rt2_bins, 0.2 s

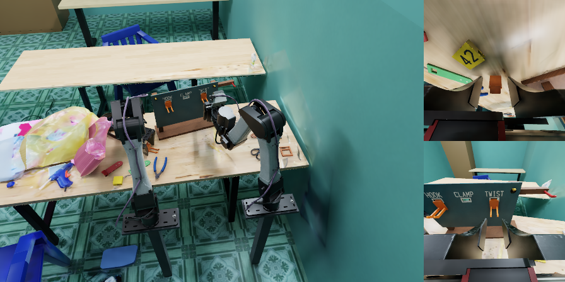R 444 -49 181, 97 20 14, 21 -98 -1, 37. L 375 246 16, 2 7 -100, 92 -40 -1, 62. Camera -539 74 974, 69 -10 -72, -14 -99 0

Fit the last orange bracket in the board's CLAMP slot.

0 128 128 128 128 128 128 145 128 128 128 128 128 128 75
